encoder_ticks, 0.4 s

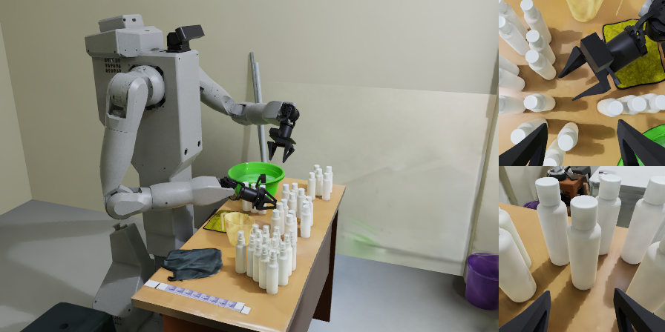R joints 9 -13 39 105 -12 -20 -21, 473 74 84, 87 34 -36, 36 -93 -1, 53. L joints 26 51 -33 -114 0 32 83, 461 142 259, -9 -56 -82, -99 17 0, 58. Camera 973 -1588 884, -33 88 -34, 94 35 0
2155,1903,2494,3248,1914,1823,1805,53,2342,2631,1674,747,2053,2411,2994,58

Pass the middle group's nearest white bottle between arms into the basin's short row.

2152,1919,2491,3238,1930,1821,1803,52,2361,2627,1670,755,2054,2416,3005,59
